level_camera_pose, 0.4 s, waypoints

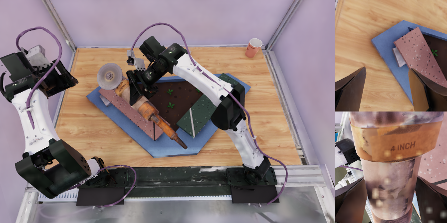R -117 639 385, -72 65 -26, 44 71 55, 65. L -387 600 439, -2 64 77, 92 -28 25, 62. Camera 838, 0 89 46, 100 0 0
R471660346428565474544571555065 L403650360498564577592472525062

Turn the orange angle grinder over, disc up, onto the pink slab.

R470660344427561468541575552025 L403650360498563577593472525062
